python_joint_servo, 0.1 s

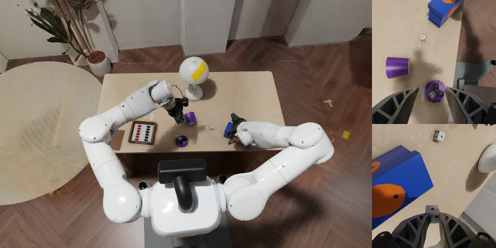R joints 44 -36 -85 -117 4 25 4, 460 -313 137, 66 -1 -75, 63 54 56, 17. L joints -5 -62 8 -82 -54 52 -52, 452 -16 220, -4 -39 -92, -98 -14 11, 35. Camera -133 0 1251, 47 -3 -88, -6 -100 0
right.servo_j([0.768, -0.629, -1.490, -2.038, 0.064, 0.436, 0.078])
right.gripper.move(0.017)
left.servo_j([-0.083, -1.080, 0.143, -1.434, -0.938, 0.906, -0.901])
left.gripper.move(0.035)

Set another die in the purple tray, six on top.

right.servo_j([0.726, -0.667, -1.475, -2.095, 0.005, 0.514, 0.028])
right.gripper.move(0.002)
left.servo_j([-0.112, -1.079, 0.207, -1.367, -1.082, 0.895, -0.868])
left.gripper.move(0.034)
